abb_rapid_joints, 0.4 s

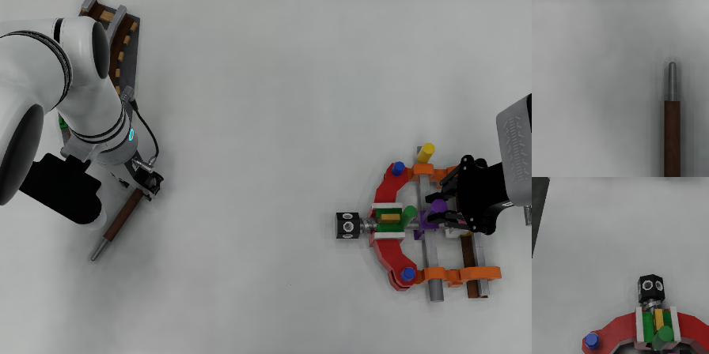R joints 38 73 43 64 -65 59 -89, 331 -192 102, 0 52 -85, 100 1 1, 18. L joints -91 -107 63 -37 -25 -43 -147, 388 183 27, 1 -1 -100, 50 86 0, 31. Camera 110 14 790, 35 0 -93, 0 -100 0
T_ROB_R: MoveAbsJ [37.8,73.2,43.0,63.8,-65.0,58.8,-89.3], vmax, fine, tool0;
T_ROB_R: g_MoveTo 17.7;
T_ROB_L: MoveAbsJ [-91.1,-106.7,63.0,-37.3,-25.3,-42.8,-147.2], vmax, fine, tool0;
T_ROB_L: g_MoveTo 31.4;

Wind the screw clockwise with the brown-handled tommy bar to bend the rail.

T_ROB_R: MoveAbsJ [38.3,73.2,42.6,63.6,-65.2,59.2,-88.8], vmax, fine, tool0;
T_ROB_R: g_MoveTo 0.0;
T_ROB_L: MoveAbsJ [-87.8,-108.8,64.2,-32.1,-24.7,-44.4,-148.6], vmax, fine, tool0;
T_ROB_L: g_MoveTo 27.7;
